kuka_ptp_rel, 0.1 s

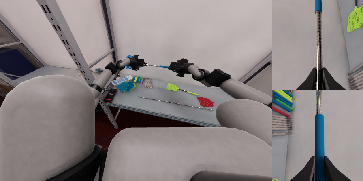R joints 7 74 18 -145 4 14 -29, 547 -174 260, 78 49 -38, 50 -12 86, 11. L joints -28 29 -18 -98 -12 -30 -53, 598 -6 257, 29 -90 -31, -49 14 -86, 9. Torso joints 508. Base. Camera 64 62 530, 70 1 -72, 0 -100 -1

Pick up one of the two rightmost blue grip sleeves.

R: PTP_REL {A1 0.00, A2 0.00, A3 -0.01, A4 0.01, A5 0.00, A6 0.09, A7 0.00}
R: GRIP(0.0)
L: PTP_REL {A1 -0.15, A2 -0.76, A3 0.05, A4 1.23, A5 0.36, A6 -1.01, A7 -0.06}
L: GRIP(0.0)
